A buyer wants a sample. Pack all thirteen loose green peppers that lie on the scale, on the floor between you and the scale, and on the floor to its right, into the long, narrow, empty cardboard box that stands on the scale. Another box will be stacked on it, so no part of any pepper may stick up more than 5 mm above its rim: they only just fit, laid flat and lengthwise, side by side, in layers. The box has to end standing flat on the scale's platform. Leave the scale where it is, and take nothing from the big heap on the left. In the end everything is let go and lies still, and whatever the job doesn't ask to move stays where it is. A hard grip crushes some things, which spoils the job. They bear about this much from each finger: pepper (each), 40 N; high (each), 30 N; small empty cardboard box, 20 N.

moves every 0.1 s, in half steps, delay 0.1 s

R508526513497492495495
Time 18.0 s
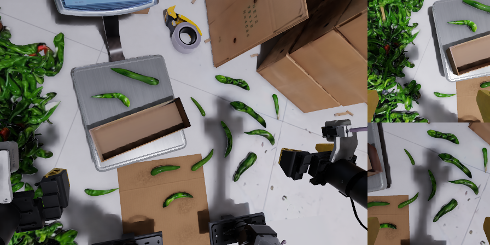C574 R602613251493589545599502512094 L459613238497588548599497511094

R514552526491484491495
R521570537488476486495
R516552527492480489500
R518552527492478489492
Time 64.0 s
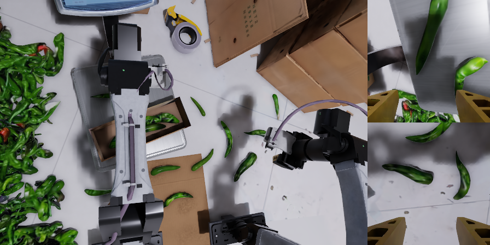C574 R619658249499600498540502592045 L501662301500596529509529405054

L524528544500532514500
L518524529498524512500
L515522522497522510500
L513518524499520508500
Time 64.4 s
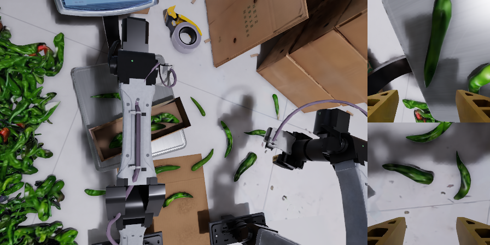C574 R619658249499600498540502592045 L505666306500596528495528404054

L512518526499520508500
L513522520497518508500
L513520518499516508500
L513518518499514508500
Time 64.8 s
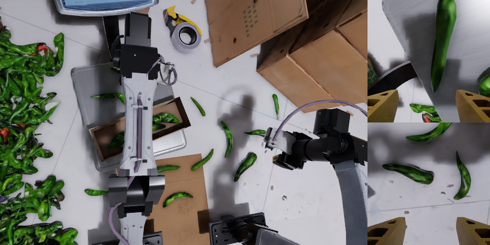C574 R619658249499600498540502592045 L506667309500596528487528405054

L512516516499514508500
L511518518499514506500
L508518511497510506500
L507516507497508506500
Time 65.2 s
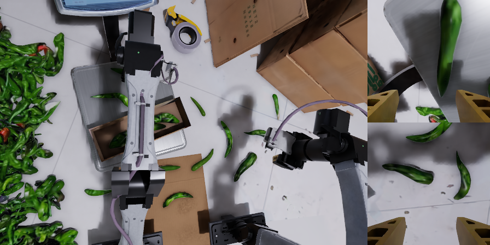C574 R619658249499600498540502592045 L507669311500596528481527406054

L505512505499506504500
L506508503499504504500
L504508503
L504508501
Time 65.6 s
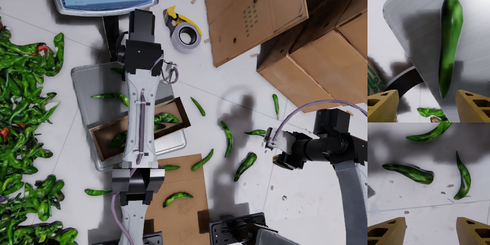C574 R619658249499600498540502592045 L508669312500596527480527406054

L504508503
L502508500
L500508500
hold
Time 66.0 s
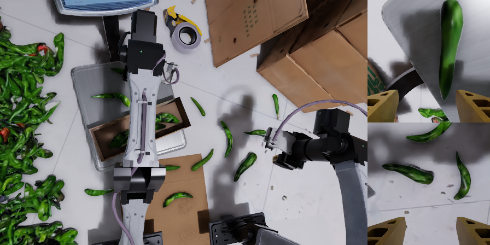C574 R619658249499600498540502592045 L508670312499596527478526406054

hold
hold
L501530496494504501500
L501558492488506500500
L502586486482504501500
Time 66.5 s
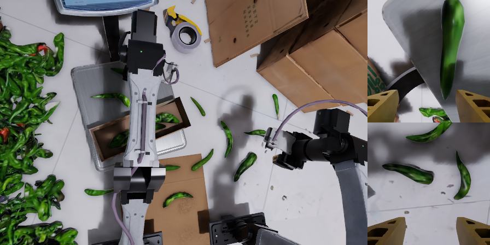C574 R619658249499600498540502592045 L508671313499596527477526406054

L503602482478502501500
L505588482480502499500
L504564484484502500500
L503538490492500499495
